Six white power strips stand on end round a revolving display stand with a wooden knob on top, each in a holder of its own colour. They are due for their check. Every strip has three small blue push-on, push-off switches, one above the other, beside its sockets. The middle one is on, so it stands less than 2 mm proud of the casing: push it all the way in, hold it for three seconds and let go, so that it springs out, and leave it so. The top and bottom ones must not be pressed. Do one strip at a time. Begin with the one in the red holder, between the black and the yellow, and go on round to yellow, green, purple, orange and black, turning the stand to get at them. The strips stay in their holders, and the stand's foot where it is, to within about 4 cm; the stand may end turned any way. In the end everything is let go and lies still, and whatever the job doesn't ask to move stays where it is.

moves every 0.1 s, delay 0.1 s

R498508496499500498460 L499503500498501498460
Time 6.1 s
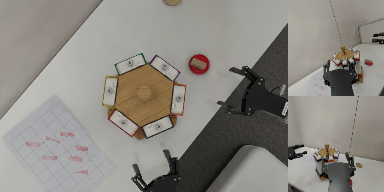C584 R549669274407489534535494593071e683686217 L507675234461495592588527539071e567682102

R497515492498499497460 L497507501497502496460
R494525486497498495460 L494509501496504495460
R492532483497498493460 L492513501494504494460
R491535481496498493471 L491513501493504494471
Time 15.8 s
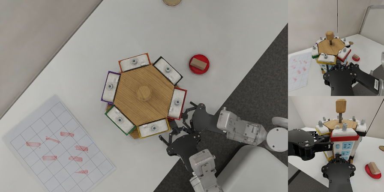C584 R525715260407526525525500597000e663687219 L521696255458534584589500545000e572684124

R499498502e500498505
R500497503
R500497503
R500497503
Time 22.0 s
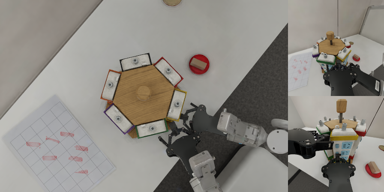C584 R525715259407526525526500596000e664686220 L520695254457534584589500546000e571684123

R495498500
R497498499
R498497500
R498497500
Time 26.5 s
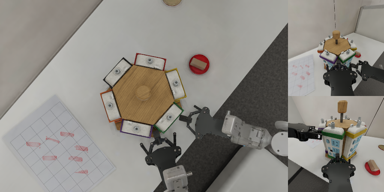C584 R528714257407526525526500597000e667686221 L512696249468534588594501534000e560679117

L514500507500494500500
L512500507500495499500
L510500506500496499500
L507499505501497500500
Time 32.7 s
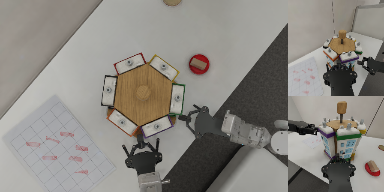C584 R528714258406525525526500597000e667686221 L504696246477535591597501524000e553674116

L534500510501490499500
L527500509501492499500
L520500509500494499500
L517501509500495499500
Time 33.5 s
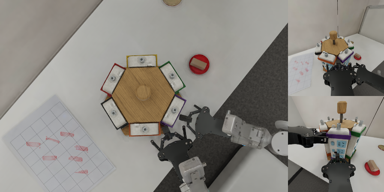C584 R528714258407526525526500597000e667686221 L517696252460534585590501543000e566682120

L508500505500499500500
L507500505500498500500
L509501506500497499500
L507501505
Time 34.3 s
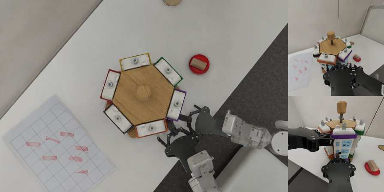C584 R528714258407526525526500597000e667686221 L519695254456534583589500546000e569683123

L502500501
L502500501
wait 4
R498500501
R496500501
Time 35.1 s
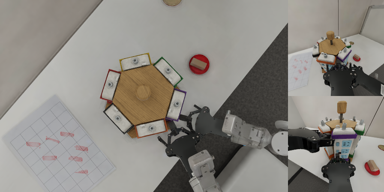C584 R528715258407526525526500597000e667686221 L520696254457534583589500546000e570683123

R494499501
R493499500
R493498500
R493498500
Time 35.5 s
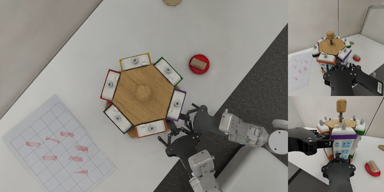C584 R526715259407526525526500596000e665686221 L520696254457534583589500546000e570683123

R493498501
R493498501
R495498500
R497498499
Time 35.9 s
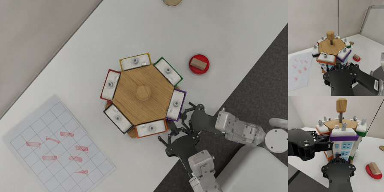C584 R524715259407526525526500597000e663686222 L520696254457534583589500546000e570683123

R498497500
R498497500
R498497500
R498497500
R498497500
R498497500
R498497500
R498497500
R498497500
R498497500
R498497500
R498497500 L505500494
R498497500 L511500488
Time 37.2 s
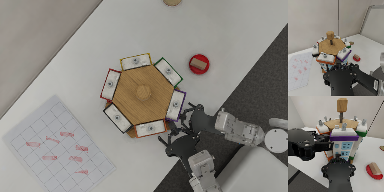C584 R524715259407526525526500597000e663685222 L520695254457534584589500546000e570684122

R498497500 L507503482500503500500
R498497500 L501504481499505500500
R498497500 L486503480499506500500
R498497500 L479502482500508500500
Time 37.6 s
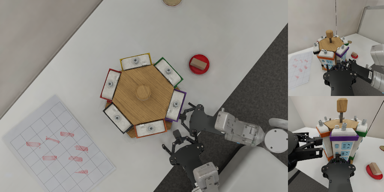C584 R524715259407526525526500597000e663685222 L522696247464535586592499539000e567683115

R498497500 L468500483500509501500
R498497500 L464500484500511501500
R498497500 L460499487500511501500
R498497500 L458499490499511501500
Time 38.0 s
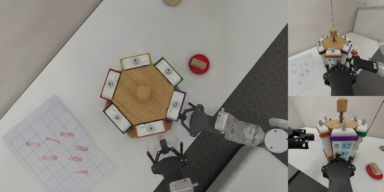C584 R524715259407526525526500597000e663685222 L511696242479534592597500523000e557677110

R498497500 L460498495500510501500
R498497500 L461498498500509501500
R498497500 L469500501500508500500
R498497500 L473499503500507501500
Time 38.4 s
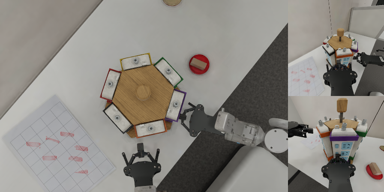C584 R524715259407526525526500597000e663685222 L497696241492534594600500508000e548669114

R498497500 L486500510500504501500
R498497500 L493499514500501500500
R500497498 L502499516
R503497497 L503499515
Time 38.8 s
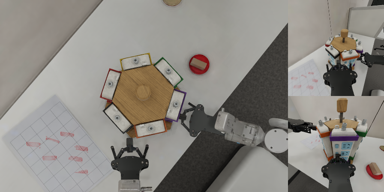C584 R524715259407526525526500597000e663686222 L494696246496534594600500504000e545666120

R505498496 L504500509
R507500497 L503500502500499500500
R507500498 L510501497499494500500
R506500499 L518502495499491500500
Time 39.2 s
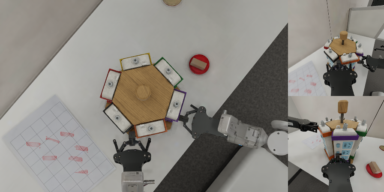C584 R526714257407526525526500597000e665686221 L496695248492534594600501508000e547668121

R505500500 L530503497500489500500
R505499501 L535503499501487499500
R503499502 L536502504501487499500
R502500502 L532502507500488499500
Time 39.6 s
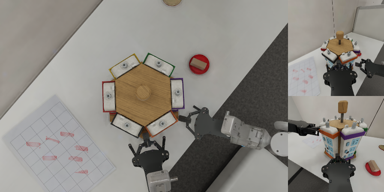C584 R528714257407526525526500597000e667686221 L507695248475534591596501527000e555675116

L525501507500491499500
L519502506500493499500
L514503506500494499500
L512502506500495500500
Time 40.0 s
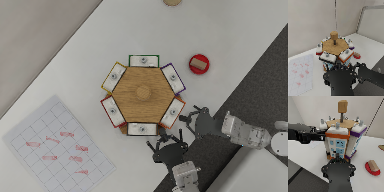C584 R528714257407526525526500597000e667686221 L515695251465534587593500538000e563681118

L509502505500496500500
L508502504500496499500
L506502502
L506502503500498500500
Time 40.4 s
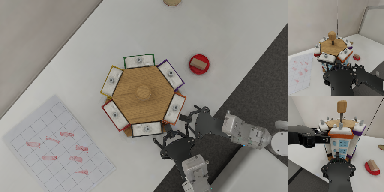C584 R528714258407526525526500597000e667686221 L518695253460534585591500542000e567682121

L505503503500497500500
L506503505500497500500
L504503503
L502502501
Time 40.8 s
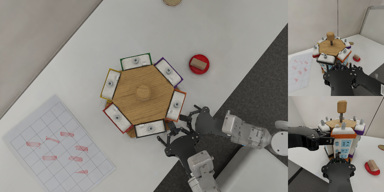C584 R528714258407526525526500597000e667686221 L520695255458534584589500545000e569683123

L500502499
L500502499
L500503499
L500502499
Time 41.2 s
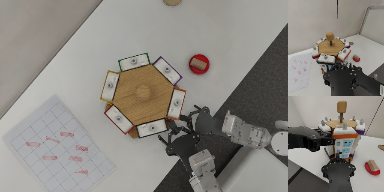C584 R528714258407526525526500597000e667686221 L520695255457534584589500545000e569683123

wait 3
R498499501
R496499502
R495500503
R494500503
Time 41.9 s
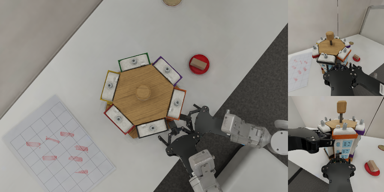C584 R527715258407526525526500597000e666686221 L520695254457534584589500545000e569683123

R494499502
R493498502
R493499502
R493499502
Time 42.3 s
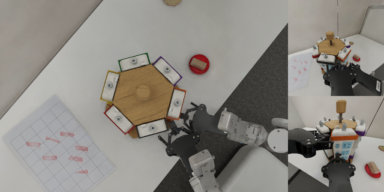C584 R525714260407526525526500597000e664686222 L520695254457534584589500545000e569683123

R495499500
R497499499
R498499499
R498499500
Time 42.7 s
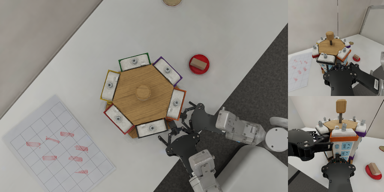C584 R525715260407526525526500597000e663685222 L520695254457534584589500545000e570684123

R498499500
R498499500
R498499500
R498499500
R498499500
R498499500
R498499500
R498499500
R498499500
R498499500
R498499500
R498499500 L505500493
R498499500 L511500487
R498499500 L507502483499501500500
R498499500 L501502482500504500500
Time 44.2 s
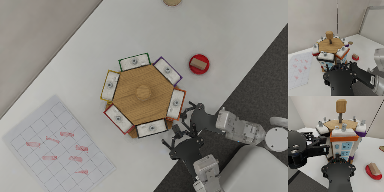C584 R525715260407526525526500597000e663685222 L523695251458534584589501545000e570684119

R498499500 L489501482500507500500
R498499500 L479501482500508500500
R498499500 L470499484500509500500
R498499500 L466499485500511501500
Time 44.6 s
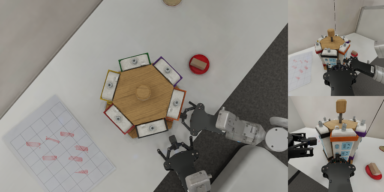C584 R525715260407526525526500597000e663685222 L518696244469534589594499533000e564681111

R498499500 L462497488500511501500
R498499500 L460497490500511501500
R498499500 L461497495500511501500
R498499500 L462498498499510501500
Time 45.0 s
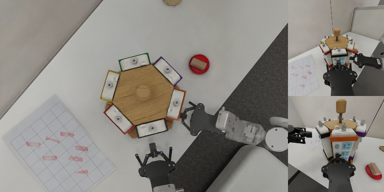C584 R525715260407526525526500597000e663685222 L504696240485534593599500516000e553674110

R498499500 L469497502500508501500
R498498500 L474497503500507501500
R498498500 L486498509500504500500
R498499500 L493497515500502500500
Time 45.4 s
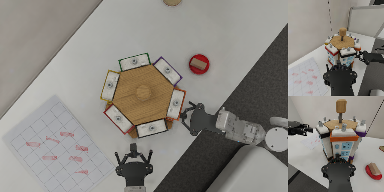C584 R525715260407526525526500597000e663685222 L495696242494534594600500507000e546668116

R501499498 L502498518
R503499497 L503498517
R505499496 L504498510
R506501497 L504498503500498500500
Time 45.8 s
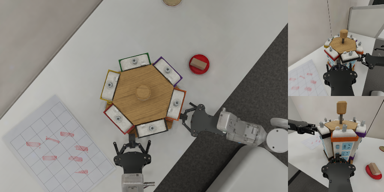C584 R525714259406525525526500597000e664686222 L496696248495534594600500505000e546667120

R506501498 L510498498500494500500
R506501498 L518500496500492500500
R505501498 L529501498501490500500
R504502498 L534501501501487499500
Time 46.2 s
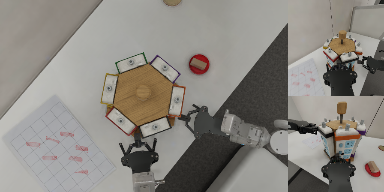C584 R527714258406525525525500597000e666686221 L501695247483534592598501518000e551672117

R502501500 L535501505500487499500
L532500508500490499500
L525499508501492499500
L518501508501493499500
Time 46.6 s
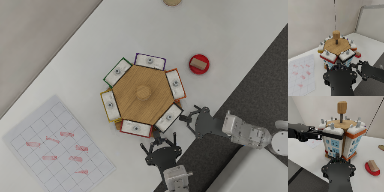C584 R528714257406525525526500597000e667686221 L512695249468534588594501534000e560679117

L515501508500495500500
L512501507500496500500
L510500506500496500500
L509501505500497499500
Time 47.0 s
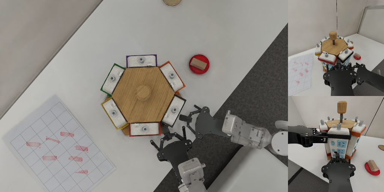C584 R528714258407526525526500597000e667686221 L516695252461534585591501541000e565682120

L507500504
L506501504500498500500
L505501504500497500500
L508501506500497500500
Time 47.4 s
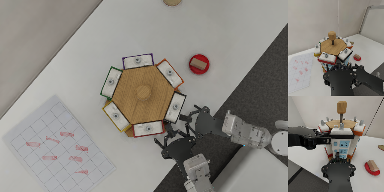C584 R528714258407526525526500597000e667686221 L518695253458534584590500545000e568683122

L505501503
L503502502
hold
hold
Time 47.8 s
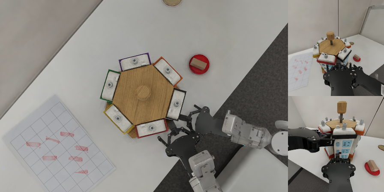C584 R528714258407526525526500597000e667686221 L520695254456534583589500546000e570683123

hold
hold
R498500501
R496501501
R495501501
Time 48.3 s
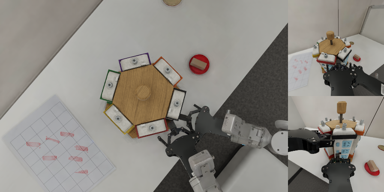C584 R528714259407526525526500597000e666686221 L520696254457534583589500546000e570683123

R494500500
R493499500
R493500499
R493500499
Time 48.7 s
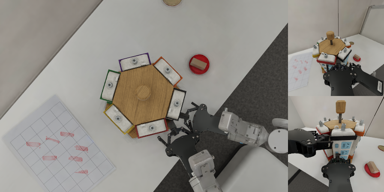C584 R526714260407526526527500596000e664686222 L520696254457534583589500546000e570683123

R493500499
R495499498
R497499497
R498499498
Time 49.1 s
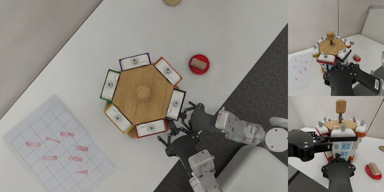C584 R524715260407526525526500597000e663685222 L520696254457534583589500546000e570683123

R498499498
R498499498
R498499498
R498499498
R498499498
R498499498
R498499498
R498499498
R498499498
R498499498
R498499498
R498499498
R498499498
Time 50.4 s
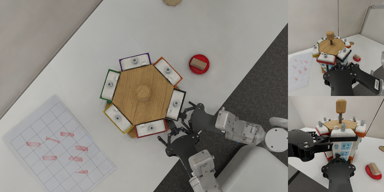C584 R524715260407526525526500597000e663685222 L520696254457534583589500546000e570683123

R498499498
R498499498
R498499498
R498499498
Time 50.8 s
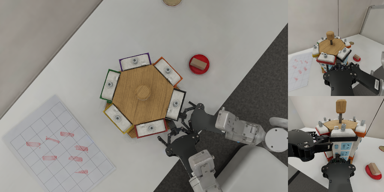C584 R524715260407526525526500597000e663685222 L520696254457534583589500546000e570683123

R498499498
R498499498
R498499498
R498499498
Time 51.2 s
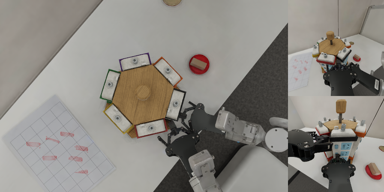C584 R524715260407526525526500597000e663685222 L520696254457534583589500546000e570683123

R498499498
R498499498
R498499498
R498499498
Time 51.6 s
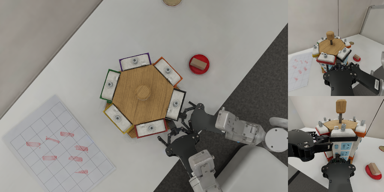C584 R524715260407526525526500597000e663685222 L520696254457534583589500546000e570683123

R498499498
R498499498
R498499498
R501499497 L501500499
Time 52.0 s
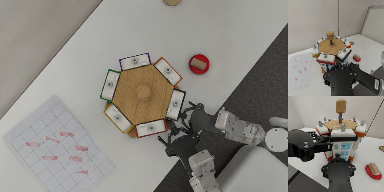C584 R524715260407526525526500597000e664685222 L520696254457534583589500546000e570683123

R503499495 L502499498
R509499493 L505499493
R515501492 L508500487
R521499489500499499528 L512497480499500499514
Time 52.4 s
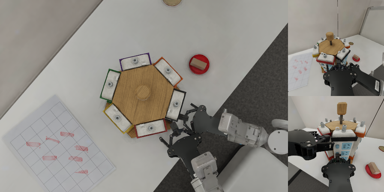C584 R527713258406525525526500597000e667686221 L522694252457533584589501546000e571684121

R524496487500499499528 L516494476499500499514
R524492487499500500540 L515489476500499500540
R522490488499500500534 L515487477500499500539
R518487490500500500538 L511485481500500500540
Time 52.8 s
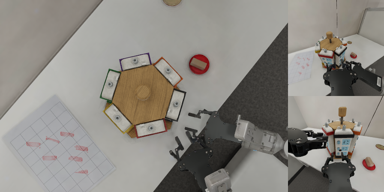C584 R536709253406525524525500597046e676686220 L528690244457534584589500546040e573686114

R514485492500500500524 L508485485500500500531
R509486494500500500512 L504486490500499500519
R506488497 L503487493499500499508
R503494498 L501493496
